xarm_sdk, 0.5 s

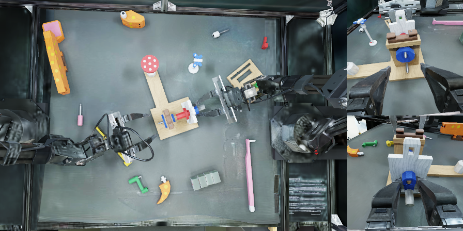R 71 -110 72, -35 90 -28, 93 38 5, 23. L 18 37 89, 34 -87 -36, -94 -33 -9, 56. Camera 10 10 846, 5 -6 -100, 1 -100 6
right.set_servo_cartesian([71.1, -110.0, 72.2, 168.9, -73.6, 122.8])
right.set_gripper_position(314)
left.set_servo_cartesian([18.0, 37.3, 88.8, -165.4, -68.3, -84.0])
left.set_gripper_position(759)

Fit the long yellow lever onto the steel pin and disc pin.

right.set_servo_cartesian([71.3, -110.1, 72.1, 168.8, -73.6, 122.8])
right.set_gripper_position(0)
left.set_servo_cartesian([32.3, 45.1, 99.0, -159.8, -61.7, -90.5])
left.set_gripper_position(347)
